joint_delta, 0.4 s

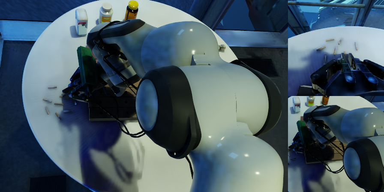R joints -1 44 13 -107 56 132 44, 568 254 18, -12 71 -69, 99 16 0, 17. Camera 105 192 850, 48 -22 -85, -6 -98 21

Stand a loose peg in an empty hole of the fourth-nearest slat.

R504503497502488504502501
